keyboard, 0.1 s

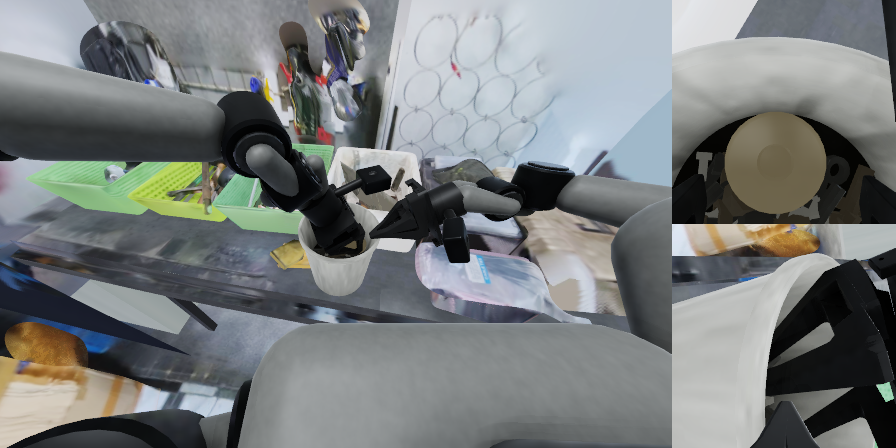R 67 268 238, -89 44 -15, -46 -85 26, 0. L 26 307 263, 47 87 14, 32 -2 -95, 59. Base. Camera 424, 0 72 70, 100 0 0

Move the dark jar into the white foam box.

R> r1 s1 L> d2 f8 w1
